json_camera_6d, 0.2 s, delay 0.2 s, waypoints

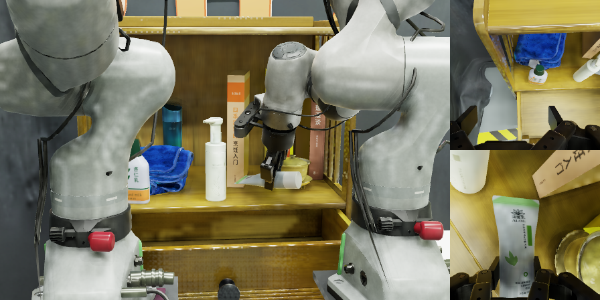R 116 72 1371, -5 79 61, 42 -54 73, 43. L -275 -221 1122, -4 75 66, 100 1 5, 88. Camera 416, 0 -98 -22
{"right": {"position": [0.116, 0.072, 1.371], "rotation": [-0.905, -0.294, 0.308, 0.423, -0.536, 0.731], "gripper": 0.043}, "left": {"position": [-0.275, -0.221, 1.122], "rotation": [-0.027, -0.661, 0.749, 0.999, 0.015, 0.049], "gripper": 0.088}}

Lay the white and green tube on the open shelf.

{"right": {"position": [0.113, 0.083, 1.385], "rotation": [-0.907, -0.298, 0.299, 0.418, -0.537, 0.733], "gripper": 0.003}, "left": {"position": [-0.275, -0.221, 1.122], "rotation": [-0.027, -0.662, 0.749, 0.999, 0.015, 0.049], "gripper": 0.088}}
